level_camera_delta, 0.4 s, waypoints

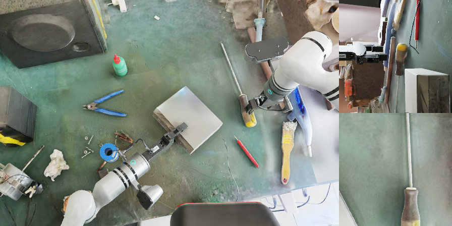R 251 838 260, 1 100 -1, 96 0 26, 51. L 28 864 197, 72 29 64, -21 96 -19, 50. Camera 912, 0 96 28, 100 0 0

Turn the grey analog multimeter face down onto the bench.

R499499500500500501501 L496500498490500512515
